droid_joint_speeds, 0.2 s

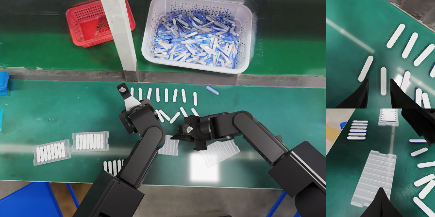R joints -54 17 68 -49 -31 57 5, 498 11 49, 0 82 -57, 100 1 1, 0. L joints 48 -4 -49 55 36 62 -64, 593 129 46, 38 19 -91, 44 -90 -1, 29. Camera 354 59 896, 28 -3 -96, -10 -99 0

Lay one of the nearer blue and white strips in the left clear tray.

[0.00, 0.00, -0.01, 0.00, 0.01, 0.00, 0.00, 1.00, -0.01, 0.00, 0.00, 0.01, -0.01, 0.00, -0.01, 0.71]
